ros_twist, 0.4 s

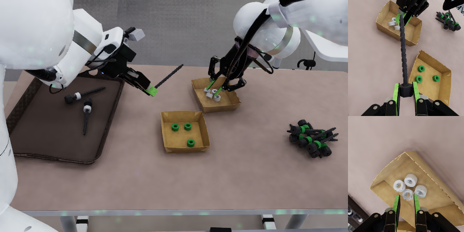R 600 -40 41, -2 45 -89, -56 -74 -37, 28. L 515 169 97, 0 -74 -67, -78 -42 47, 26. Camera -256 197 709, 73 -10 -67, -7 -99 8

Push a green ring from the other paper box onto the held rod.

right_twist: {linear: {x: -0.012, y: 0.006, z: 0.017}, angular: {x: -0.13, y: -0.10, z: 0.00}}
right_gripper: {position: 0.028}
left_twist: {linear: {x: 0.000, y: 0.000, z: 0.000}, angular: {x: 0.00, y: 0.00, z: 0.00}}
left_gripper: {position: 0.000}
